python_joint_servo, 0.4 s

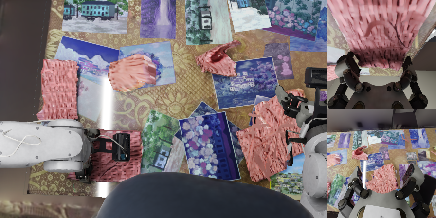R joints -88 -80 92 -127 -77 -2 63, 462 -238 206, 82 13 -56, 15 -99 0, 121. L joints 13 -32 29 -118 40 -3 -54, 226 240 11, 1 -1 -100, -98 -21 -1, 120. Camera 179 28 1029, 21 4 -98, 20 -98 0
right.servo_j([-1.539, -1.388, 1.602, -2.209, -1.343, -0.041, 1.107])
right.gripper.move(0.121)
left.servo_j([0.227, -0.563, 0.511, -2.064, 0.705, -0.045, -0.945])
left.gripper.move(0.120)

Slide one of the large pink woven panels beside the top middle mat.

left.servo_j([0.279, -0.344, 0.517, -2.106, 0.822, -0.131, -0.879])
left.gripper.move(0.117)
